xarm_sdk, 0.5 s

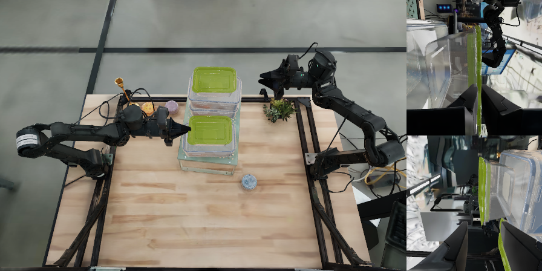R 238 -185 344, 4 100 2, 0 2 -100, 27. L 78 76 270, -2 -100 0, 1 0 100, 4. Camera -299 14 1037, 42 1 -91, 1 -100 -1
right.set_servo_cartesian([238.3, -185.0, 343.6, -89.1, -0.1, -2.0])
right.set_gripper_position(285)
left.set_servo_cartesian([78.5, 76.3, 270.3, 89.9, 0.4, -0.9])
left.set_gripper_position(39)

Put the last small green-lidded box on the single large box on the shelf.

right.set_servo_cartesian([238.3, -184.8, 343.4, -89.1, 0.0, -2.0])
right.set_gripper_position(287)
left.set_servo_cartesian([77.4, 76.4, 265.5, 89.8, 0.4, -1.0])
left.set_gripper_position(284)
